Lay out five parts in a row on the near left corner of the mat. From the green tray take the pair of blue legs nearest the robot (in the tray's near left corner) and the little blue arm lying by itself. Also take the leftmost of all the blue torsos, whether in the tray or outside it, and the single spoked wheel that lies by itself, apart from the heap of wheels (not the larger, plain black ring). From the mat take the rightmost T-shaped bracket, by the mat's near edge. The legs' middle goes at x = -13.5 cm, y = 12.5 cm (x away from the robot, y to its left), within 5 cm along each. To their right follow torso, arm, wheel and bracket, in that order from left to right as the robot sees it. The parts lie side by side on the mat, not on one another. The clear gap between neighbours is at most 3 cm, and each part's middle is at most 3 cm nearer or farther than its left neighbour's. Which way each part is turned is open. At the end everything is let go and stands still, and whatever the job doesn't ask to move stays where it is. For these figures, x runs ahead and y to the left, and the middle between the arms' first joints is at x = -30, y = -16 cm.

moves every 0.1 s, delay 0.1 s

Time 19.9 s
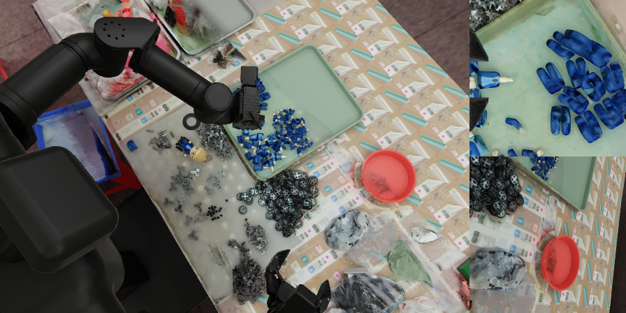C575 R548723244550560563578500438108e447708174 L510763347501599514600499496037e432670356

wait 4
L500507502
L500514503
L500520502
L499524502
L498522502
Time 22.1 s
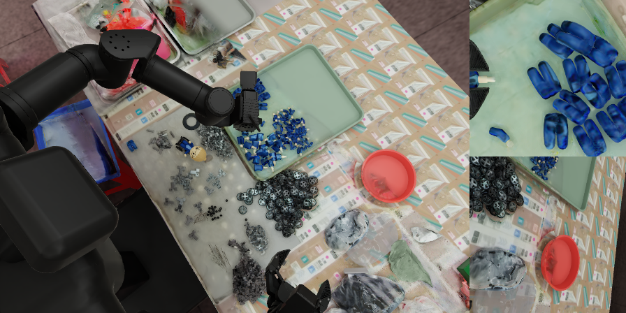C575 R548723244550560563578500438108e447708174 L509771349500599514600501497018e431675354

L503473500
L503481500
L501491500
L501495501
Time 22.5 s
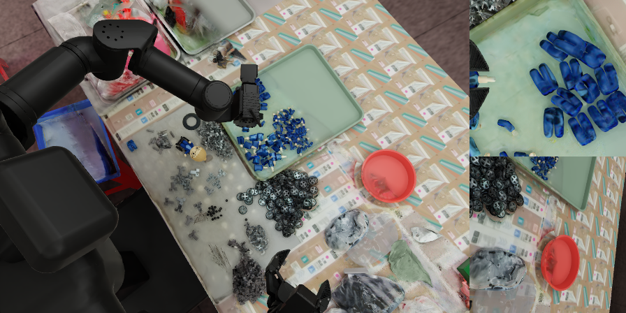C575 R548723244550560563578500438108e447708174 L510763349501599514600500497018e430672356

L500498500
hold
hold
L495494499
L489489497
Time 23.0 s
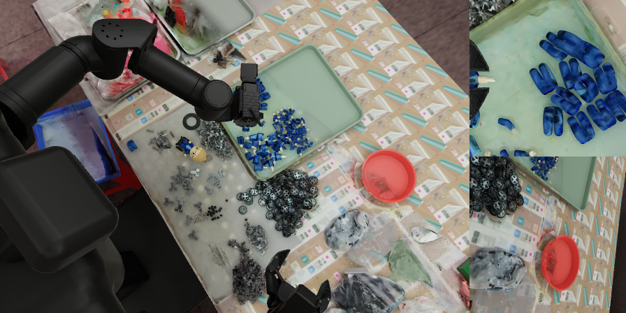C575 R548723244550560563578500438108e447708174 L508762348500599514600500497018e428672358

L471487492499500499490
L455487487498500498490
L440492482497501498490
L431496478497501499490e450490522
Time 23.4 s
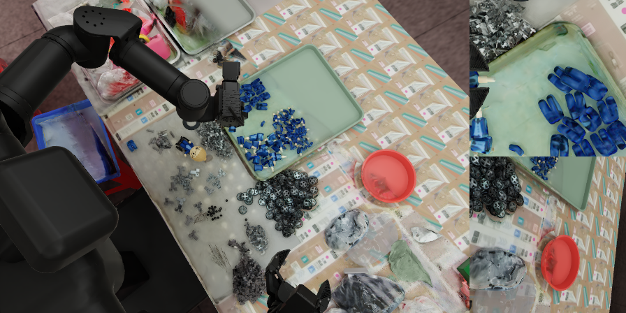C575 R548723244550560563578500438108e447708174 L492756345503599512600497498018e415670365

L426501477497501499490e450489518
L427501478497502499490
L426503478497501499490
L426506476497501499490
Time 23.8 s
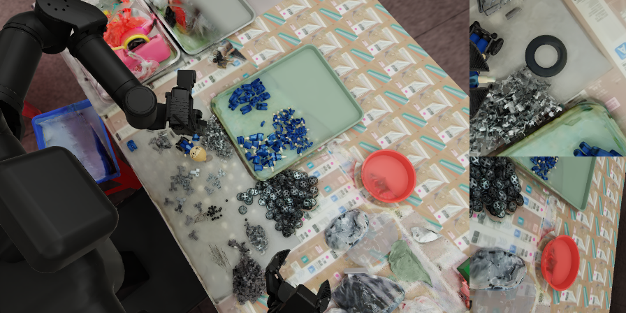C575 R548723244550560563578500438108e447708174 L464756337507599509600494497018e393667370

L426510476496501500490
L428513477496500500490
L435515480497500500490
L440518480497500501490
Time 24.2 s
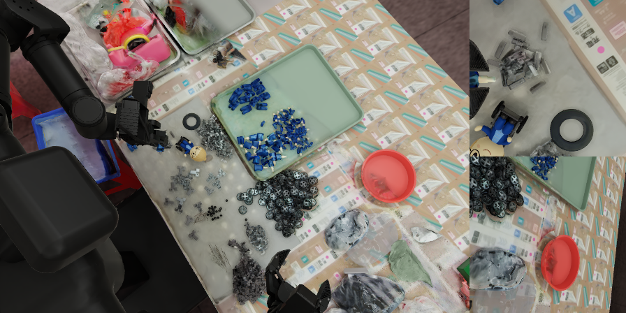C575 R548723244550560563578500438108e447708174 L437760329510599506599490497018e373665369

L452522484497500501490
L461526486497500502490
L478526493
L490526497
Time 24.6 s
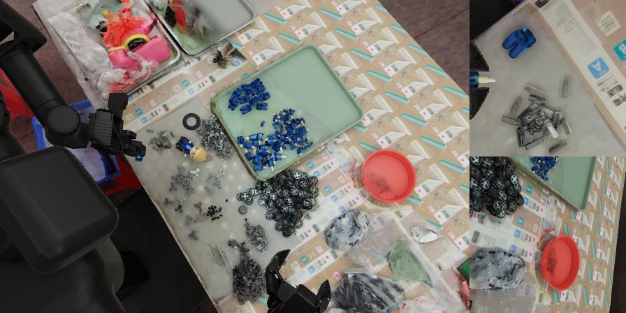C575 R548723244550560563578500438108e447708174 L423770325509600503600491498018e364665367

L498519499
L499513500
L500507500500500500514
L500503500500500500509
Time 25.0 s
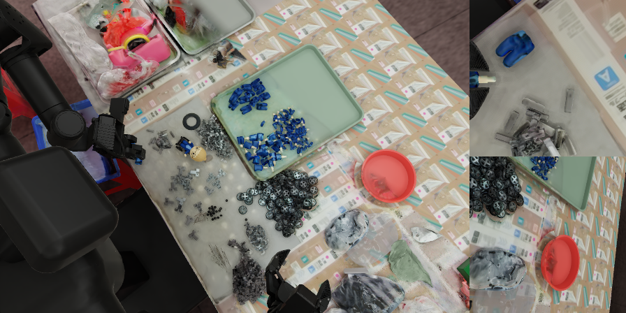C575 R548723244550560563578500438108e447708174 L422775324509600503600491497019e365667367

L499501500500500500506
hold
hold
hold
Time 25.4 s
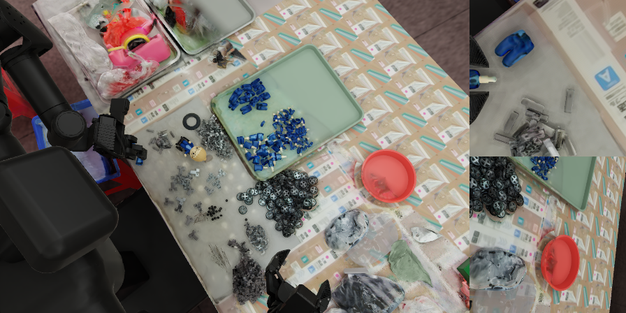C575 R548723244550560563578500438108e447708174 L422775324509600503600491497025e365667367

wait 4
L499492499
L499483499
L514472502500502500500
L529465507501504500500
L554468514502507498500
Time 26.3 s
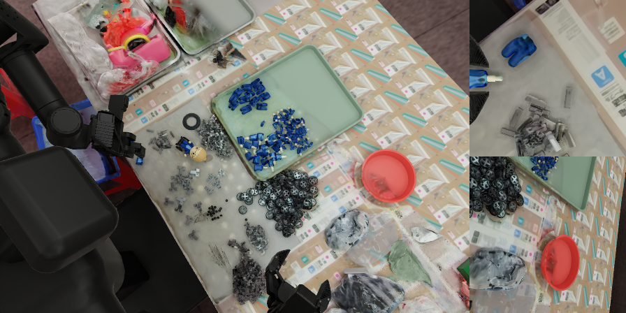C575 R548723244550560563578500438108e447708174 L426766326507600503600494495025e368665368

L569475517502509498500
L578481522504510498500
L578485523504510498500
L577489523504509498500
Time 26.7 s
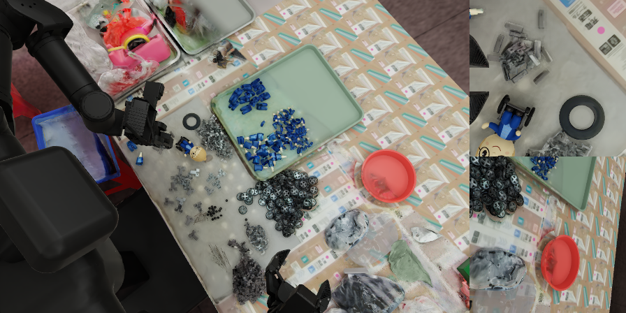C575 R548723244550560563578500438108e447708174 L453759332507600505598494480025e384664371

L576491524504509499500
L575493522504509500500
L575494523504509500500
L574497522503509500500
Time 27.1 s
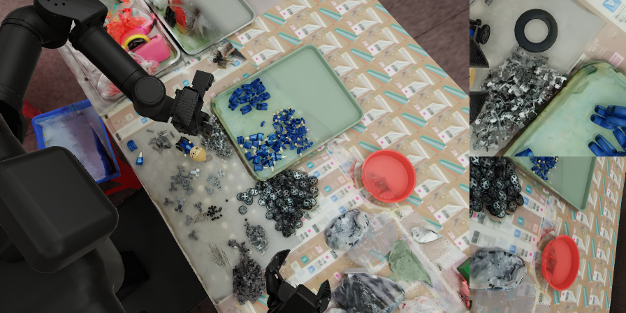C575 R548723244550560563578500438108e447708174 L482758340507599508594496467025e407663370

L573499523503508500500
L571502522503508500500
L568504521503508500500
L554506517503506501500
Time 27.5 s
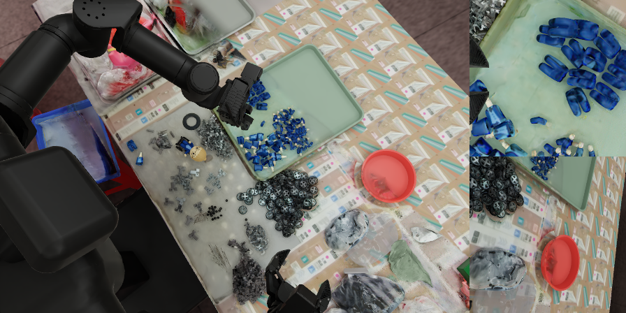C575 R548723244550560563578500438108e447708174 L511759348508599510589498454025e428663361

L541508514502504501500
L523510508
L511510505
L503507501e503509493
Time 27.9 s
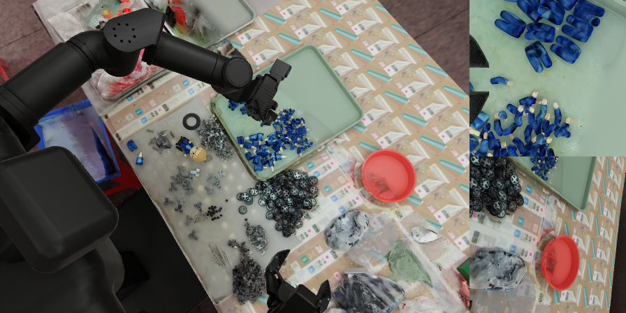C575 R548723244550560563578500438108e447708174 L523763352508599512587499451025e440664352

L501503500e500507497
L501501498
L500499499
L501499498
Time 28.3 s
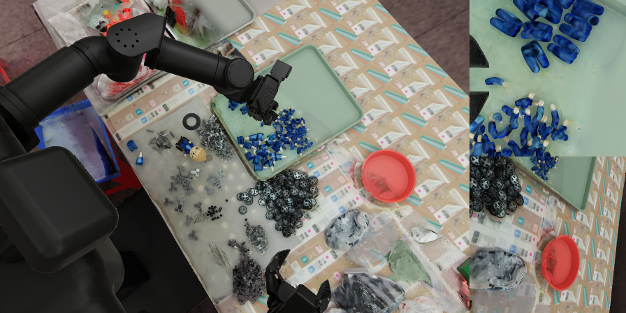C575 R548723244550560563578500438108e447708174 L523764352507599512587500451025e441666351

hold
hold
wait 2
L500507500501502500500
L501514500
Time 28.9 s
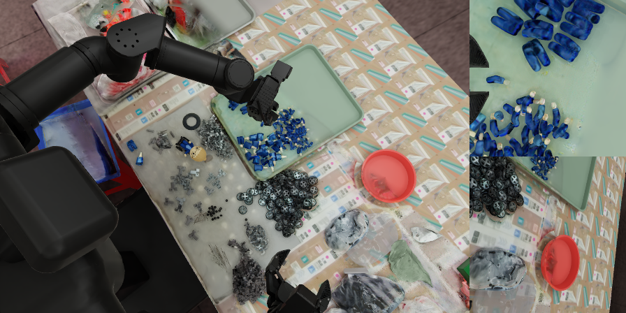C575 R548723244550560563578500438108e447708174 L523764352508599512587499450025e441666350

L499521500500502500500
L499525501500502500500
L499522502
L499518502
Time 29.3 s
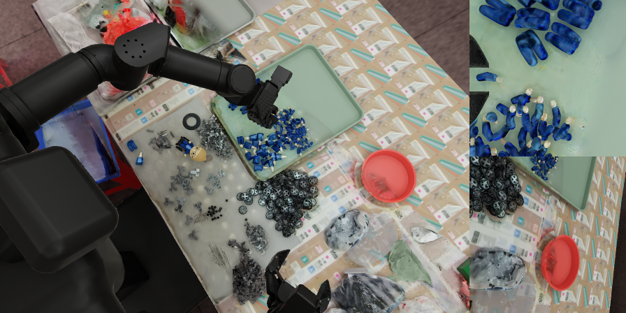C575 R548723244550560563578500438108e447708174 L524772352509599512585499448025e444669346

L499511502
L498508502
L499504501
L499502500
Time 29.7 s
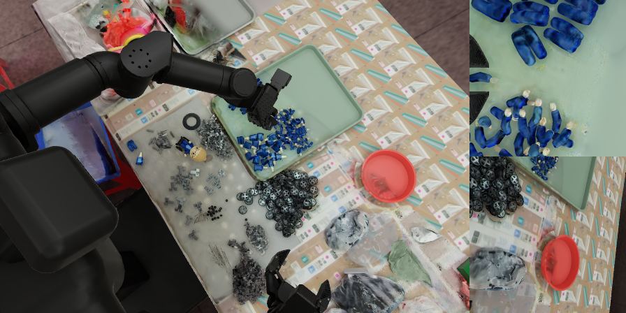C575 R548723244550560563578500438108e447708174 L524775352508599512585499448025e445671343

L499501500500500501474
L499501500500500501474
L499501500500500500483
L499501500500501500493
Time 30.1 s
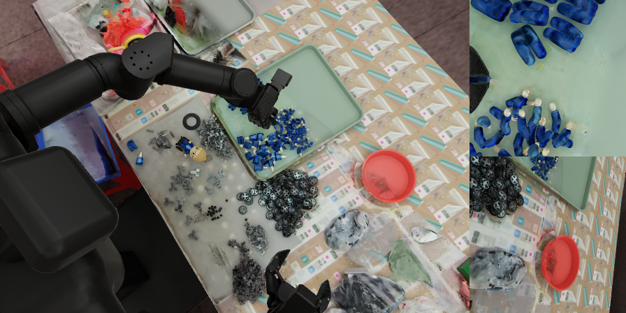C575 R548723244550560563578500438108e447708174 L524775352508599512585499448008e446671342

L499501501500500500493
L499501501500500500493
L499495500
L499489500
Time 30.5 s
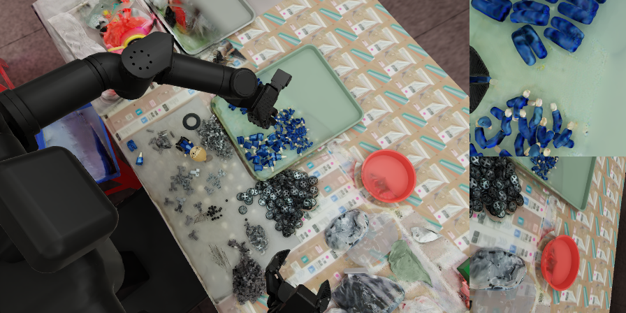C575 R548723244550560563578500438108e447708174 L523775352508599512585500448008e445670344

L501477500
L504467500
L505471500
L505479499e495496507
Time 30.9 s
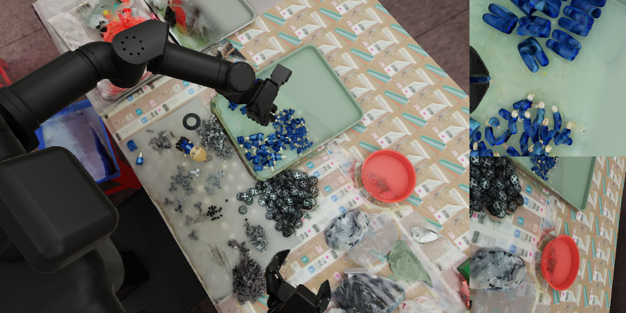C575 R548723244550560563578500438108e447708174 L523766353507599512585500448008e442667348

L503489499e497501503
L502496498
L501499498
L501498499
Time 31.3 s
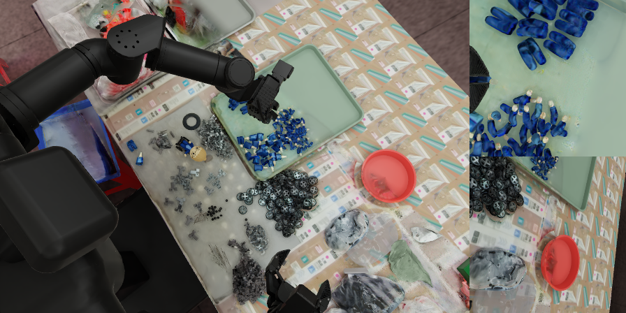C575 R548723244550560563578500438108e447708174 L523764352508599512585500448008e441667350

L501498499
L501498499
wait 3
L496495498
L492490497
L477487490499498500493
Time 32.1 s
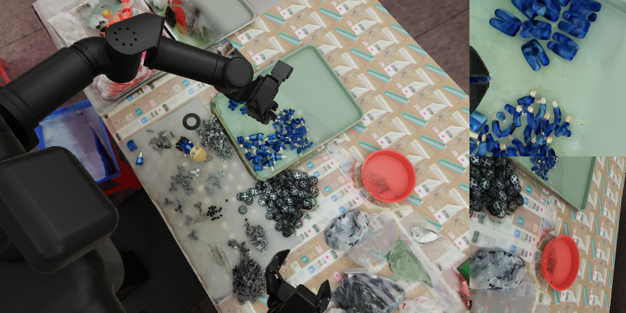C575 R548723244550560563578500438108e447708174 L521762352507599512585500448008e437666354

L464486483498496500493
L447490475497496500493
L437493469496496500493
L432497467496496501493
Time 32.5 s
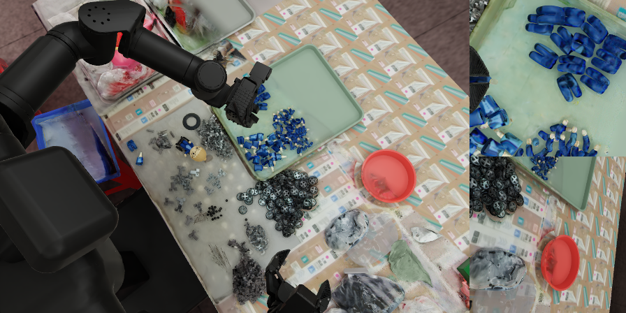C575 R548723244550560563578500438108e447708174 L502757344507599510589499454008e421666364

L432498467496496501493
L431501468496496501493e458496514
L430504468497496502493e461495510
L431505469497496502493
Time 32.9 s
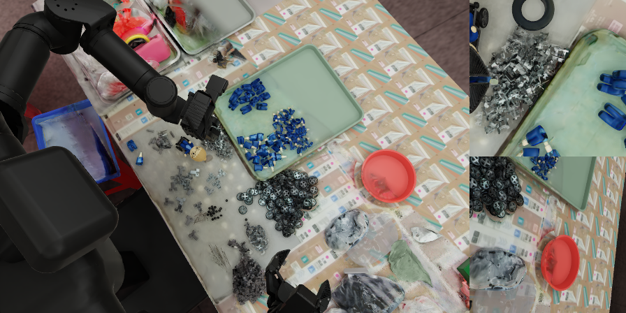C575 R548723244550560563578500438108e447708174 L474757332505600506592498460008e401667370

L430507468496495501493
L431511469496495502493
L432513469496496503493e468504498
L440515472497496502493e474505497
